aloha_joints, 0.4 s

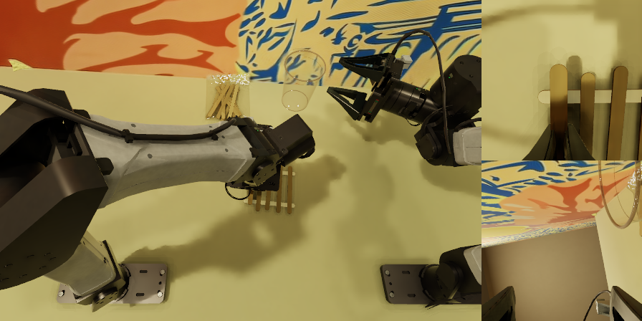R joints 8 94 32 60 -54 100, 354 -122 186, 46 89 -2, -18 7 -98, 64. L joints -57 102 61 -38 -13 -50, 217 41 25, 29 -3 -96, -11 -99 0, 9. Camera -13 70 587, 43 0 -90, 0 -100 1
[-1.003, 1.780, 1.059, -0.659, -0.230, -0.876, 0.09, 0.143, 1.639, 0.551, 1.056, -0.948, 1.741, 0.65]

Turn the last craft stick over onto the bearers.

[-1.005, 1.799, 1.057, -0.650, -0.230, -0.879, 0.04, 0.143, 1.639, 0.546, 1.055, -0.948, 1.741, 0.65]
